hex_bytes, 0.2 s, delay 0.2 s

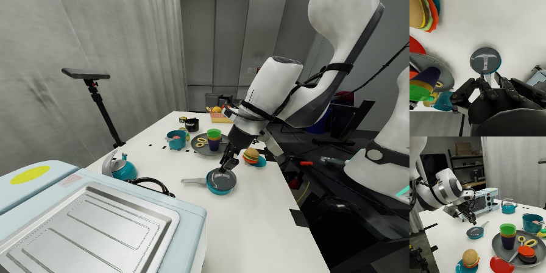R 68 302 318, -32 95 4, -17 -1 -99, 37. Camera 399, 0 49 87, 100 0 0

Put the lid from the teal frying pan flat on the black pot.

81F8058477F6827800931
